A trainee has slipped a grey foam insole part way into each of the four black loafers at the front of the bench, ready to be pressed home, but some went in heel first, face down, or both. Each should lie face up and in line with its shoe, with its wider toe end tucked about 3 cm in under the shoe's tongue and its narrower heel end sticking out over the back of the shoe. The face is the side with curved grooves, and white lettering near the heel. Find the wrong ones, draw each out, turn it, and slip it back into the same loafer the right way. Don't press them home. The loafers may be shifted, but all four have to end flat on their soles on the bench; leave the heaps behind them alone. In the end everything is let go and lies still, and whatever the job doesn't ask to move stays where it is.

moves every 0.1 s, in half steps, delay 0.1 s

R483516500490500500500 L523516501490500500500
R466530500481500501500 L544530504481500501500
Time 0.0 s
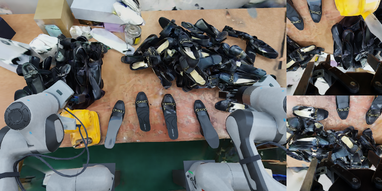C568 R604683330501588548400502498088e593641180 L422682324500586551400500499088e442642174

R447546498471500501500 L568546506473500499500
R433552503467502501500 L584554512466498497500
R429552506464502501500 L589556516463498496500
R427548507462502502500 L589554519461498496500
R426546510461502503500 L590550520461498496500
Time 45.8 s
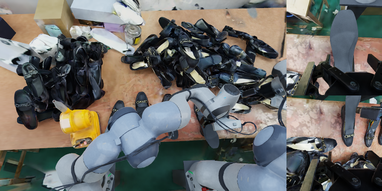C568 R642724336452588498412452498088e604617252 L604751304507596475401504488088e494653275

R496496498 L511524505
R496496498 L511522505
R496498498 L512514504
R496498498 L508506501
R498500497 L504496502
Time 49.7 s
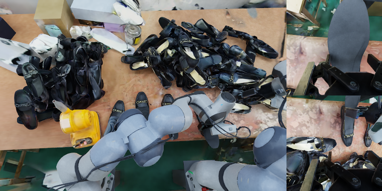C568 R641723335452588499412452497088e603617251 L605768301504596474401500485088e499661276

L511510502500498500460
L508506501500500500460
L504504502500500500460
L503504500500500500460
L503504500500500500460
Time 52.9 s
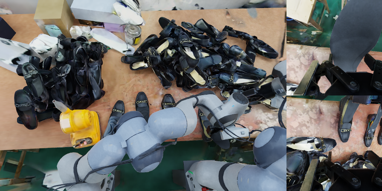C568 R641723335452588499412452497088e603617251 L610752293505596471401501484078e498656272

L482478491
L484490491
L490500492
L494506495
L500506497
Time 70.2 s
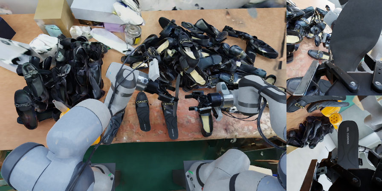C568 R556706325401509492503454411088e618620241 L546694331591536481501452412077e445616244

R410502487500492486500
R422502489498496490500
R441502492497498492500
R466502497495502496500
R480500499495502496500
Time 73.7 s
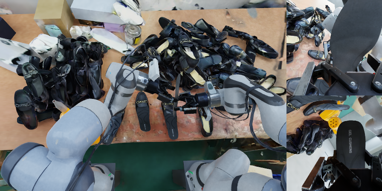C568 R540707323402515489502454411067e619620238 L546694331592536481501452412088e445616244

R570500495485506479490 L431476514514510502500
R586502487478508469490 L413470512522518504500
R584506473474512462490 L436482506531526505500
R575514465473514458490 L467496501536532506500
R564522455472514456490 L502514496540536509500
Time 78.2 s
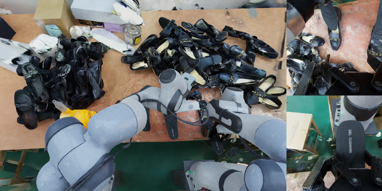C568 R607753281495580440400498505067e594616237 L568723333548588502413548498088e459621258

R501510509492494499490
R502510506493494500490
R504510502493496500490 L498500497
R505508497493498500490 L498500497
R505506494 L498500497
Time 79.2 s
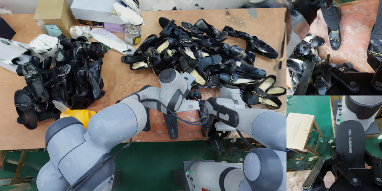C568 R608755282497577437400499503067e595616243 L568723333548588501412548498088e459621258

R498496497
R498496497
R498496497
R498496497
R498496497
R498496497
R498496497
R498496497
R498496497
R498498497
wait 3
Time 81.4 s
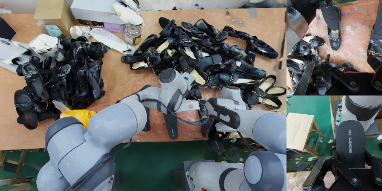C568 R607754282497578437400498503067e595616242 L568723333548588501412548498088e459621258

R505538531508502501490
R503546529511502502490
R502550523511502502490
R500542514507504503490
R501540512508504501490
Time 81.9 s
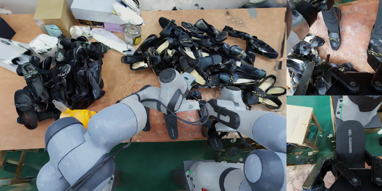C568 R608758286497582443400498502067e595616242 L568723333548588501412548498088e459621258

R502538513508504501490
R500538514509504503490
R500532510507502503490
R501530509507502503490
R501530512507504503490
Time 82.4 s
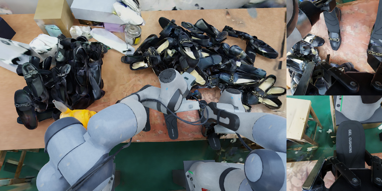C568 R608762287496586449400497502067e595616242 L568723333548588501412548498088e458621257

R502530510507504503490
R501526509506504501490
R502524506
R501520504
R501518502
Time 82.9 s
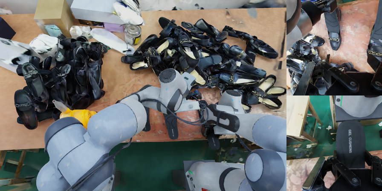C568 R608764289496588453400497502067e595616242 L568723333548588501412548498088e458621257

R501516502
R501516502
R501514502
R501514502
R501512502
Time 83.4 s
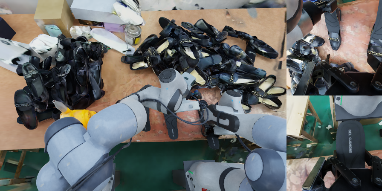C568 R608765289496588454400497502067e595616243 L568723333548588501412548498088e458621257

R501508502
hold
R502498503
R503496505
R503496505
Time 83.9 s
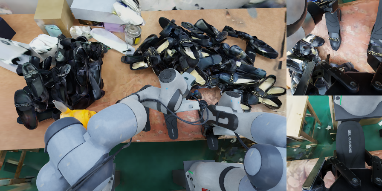C568 R608767288495588453400497503067e596616245 L568723333548588501412548498088e458621257

R503496505
R503496505501500502522
R503496505501500502522
R503496505500500500522
R502496506500500500516
R502494506
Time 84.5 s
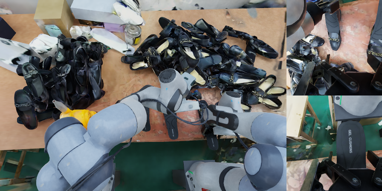C568 R608767288495588453400496504087e596616246 L568723333548588501412548498088e458621257

R501494504
R498496501
R499496498
R498496497
R498496497
R498496497
R498496497
R500474510 L474498498498500504500
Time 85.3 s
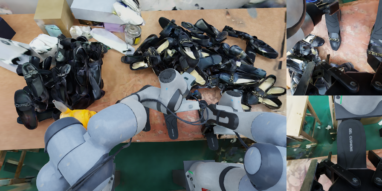C568 R608767289495588453400496504088e596616246 L568723333548588501412548498088e458621257

R502454523 L447496498496500508500
R496432539 L420494497494500512500
R490416548506498501500 L402490495495502513500
R484410550507498500500 L399490495496502515500
R468412549512498499500 L397492492496502515500
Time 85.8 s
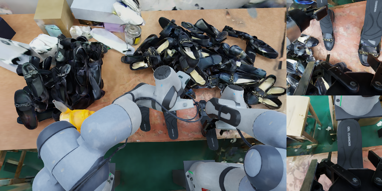C568 R609759294495587451400496504088e595616244 L558723333544590498410544496088e455620254

R453416548513498498500 L398494490495504518500
R443422547515496497500 L397496492495504518500
R454442532512498496500 L422498496499504516500
R451444532513500494500 L421498499499504516500
R448444534514502495500 L416498498499504516500
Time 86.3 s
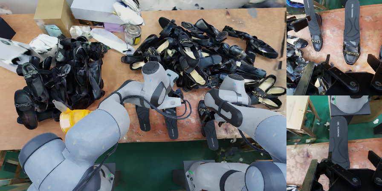C568 R602746304495590456400495500088e594616236 L540721331537593493407536494088e450617246

R438438541515502494500 L402498500497504519500
R450448533513502494500 L421498502499504516500
R448446534513502494500 L416496502499504516500
R446444535514502495500 L412496500500504517500
R438438541515502494500 L401498501498504518500
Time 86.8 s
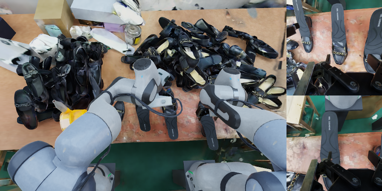C568 R593738310497592462400496498088e593616232 L527720330530595490405530494088e447616242

R453448530513504494500 L421498502499504516500
R449446531513504494500 L416496502499504516500
R447442532514504495500 L412496503498504518500
R440436540515502494500 L399496502498506521500
R453448530512502496500 L420496504499504516500
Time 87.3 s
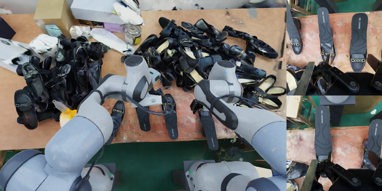C568 R584730318498595468400497497088e593616230 L513720329523596486403522494088e445616238

R453448528512504496500 L417496504499504516500
R455450526512504496500 L412496503500504517500
R451446532514504495500 L397496503498506521500
R460456523511504495500 L419496506499504516500
R467464516509504496500 L416494505499504516500
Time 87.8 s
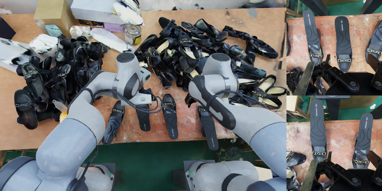C568 R576722325499597475400498495088e592616230 L498719328515597482401514494088e443616235

R475472510505506497500 L419496506499504516500
R481476508505506497500 L416496505500504517500
R483478507505506497500 L421496506500504517500
R486482505505506497500 L441496507500504514500
R488488501503506498500 L451496507501504512500
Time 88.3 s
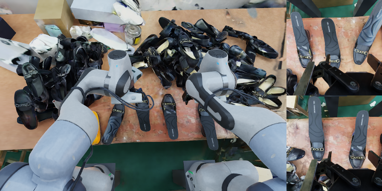C568 R572718328500597477400499494088e592616230 L485718328509597479400508495088e442616234

R492490499503506498500 L454498508501504512500
R493492497503506498500 L455498509501504512500
R493492497502506496500 L455498509502504510500
R493492497502506496500 L461498510502504510500
R495492496502506499500 L461496510502504510500
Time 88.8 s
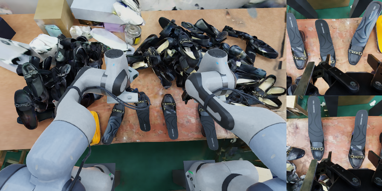C568 R571718328500597478400499495088e592616230 L480718327506597478400505495088e441616233

R498492497 L464496508502504510500
R503494498 L465496510502504510500
R505496497 L468496510503504508500
R505498497 L471498511503504508500
R504500499 L475498510503504508500
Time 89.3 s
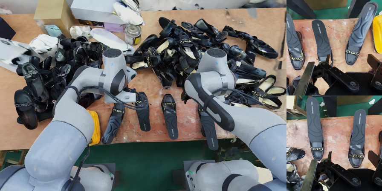C568 R571717328500598478400499497088e593616229 L477717327505597477400504495088e441616233

R503502498 L478498510503502508500
R502504499 L481498511503502508500
R502504499 L481498511503502508500
R502504499 L481498511503502508500
R502504499 L485498510505502507500
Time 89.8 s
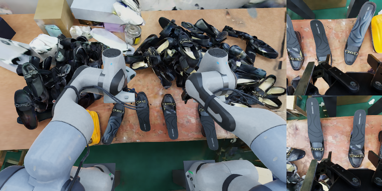C568 R571716328500598478400499497088e593616229 L476717327503597477400503496088e441616232

R502504499 L491498509
R502504499 L497498507
R502504499 L502498506
L502500506
L503502505
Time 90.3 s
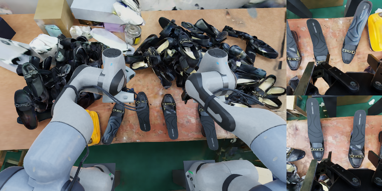C568 R571717327500598478400499497088e593616229 L474717328501598478400500497088e441616232

L503502505
L503502505
L502502503
L502502503
hold
hold
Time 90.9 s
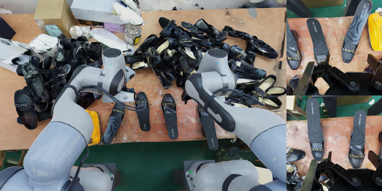C568 R571717327500598478400499497088e593616229 L474717328501598479400500497088e441616232

hold
hold
hold
hold
hold
hold
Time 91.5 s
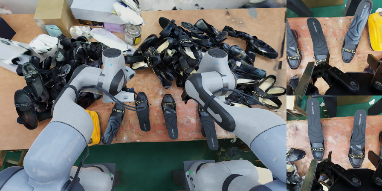C568 R571717327500598478400499497088e593616229 L474717328501598479400500497088e441616232

hold
hold
hold
hold
hold
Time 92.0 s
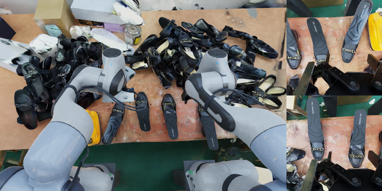C568 R571717327500598478400499497088e593616229 L474717328501598479400500497088e441616232

hold
hold
hold
hold
hold
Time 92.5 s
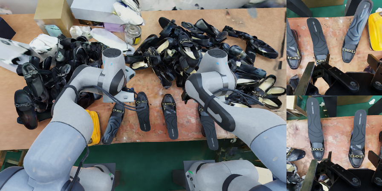C568 R571717327500598478400499497088e593616229 L474717328501598479400500497088e441616232

done
